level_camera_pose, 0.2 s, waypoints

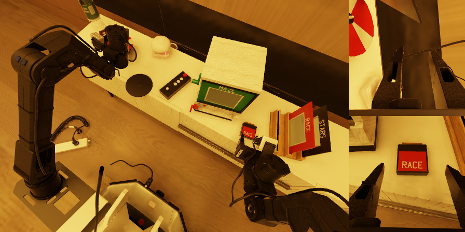R 283 574 139, 33 47 82, 93 -1 -37, 70. L -211 478 566, -13 20 97, 29 -93 24, 27. Camera 919, 0 92 38, 100 0 0
R571644285533547582593499463070 L447619391487520597529407524027

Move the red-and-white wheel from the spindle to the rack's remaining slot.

R571644285533547582593500463070 L447624390486522597528408525026
